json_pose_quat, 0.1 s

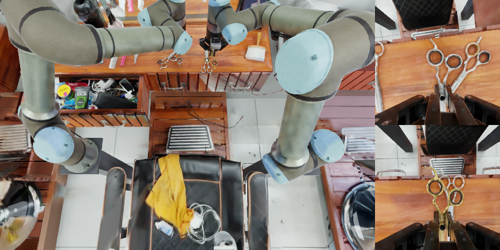R 494 -110 60, 0 0 -100, 1 100 0, 14. L 528 52 46, -1 0 -100, 13 99 0, 13. Camera -174 -4 950, 32 1 -95, 1 -100 -1
{"right": {"position": [0.494, -0.110, 0.060], "rotation": [0.001, 0.006, 1.000, 0.000], "gripper": 0.014}, "left": {"position": [0.528, 0.052, 0.046], "rotation": [0.004, -0.067, -0.998, 0.000], "gripper": 0.013}}

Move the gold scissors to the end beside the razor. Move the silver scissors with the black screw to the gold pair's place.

{"right": {"position": [0.491, -0.116, 0.059], "rotation": [0.001, 0.001, 1.000, -0.003], "gripper": 0.000}, "left": {"position": [0.529, 0.038, 0.026], "rotation": [0.003, -0.058, -0.998, 0.001], "gripper": 0.000}}
